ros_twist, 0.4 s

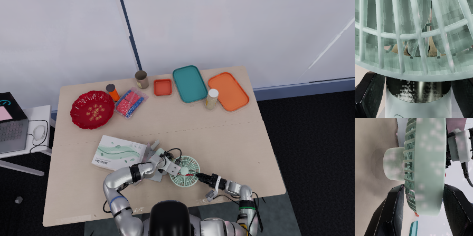R 211 -120 81, 38 90 -20, 8 18 98, 38. L 291 19 49, 18 -27 -95, -79 54 -30, 65. Camera 73 -32 1076, 41 0 -91, -4 -100 -1

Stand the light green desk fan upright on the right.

right_twist: {linear: {x: 0.000, y: 0.000, z: 0.000}, angular: {x: 0.00, y: 0.00, z: 0.00}}
right_gripper: {position: 0.000}
left_twist: {linear: {x: -0.001, y: -0.001, z: 0.002}, angular: {x: -0.01, y: 0.00, z: 0.00}}
left_gripper: {position: 0.023}
